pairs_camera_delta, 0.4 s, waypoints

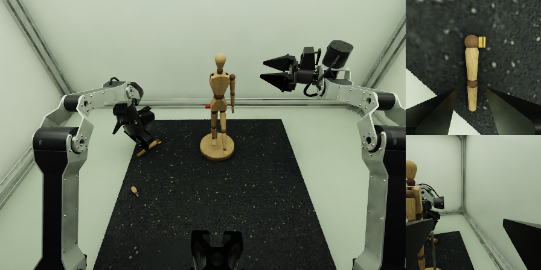R 200 -209 643, -95 -20 23, 30 -69 66, 87. L -224 40 754, 9 70 71, 74 44 -52, 38. Camera 591, -3 -70 -71

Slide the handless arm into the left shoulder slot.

R: position x=+0 y=+0 z=+0 rotation rx=-0.1 ry=+0.0 rz=+0.0 grip=-1 | L: position x=+2 y=+12 z=+11 rotation rx=-0.3 ry=-0.3 rz=+0.3 grip=+1
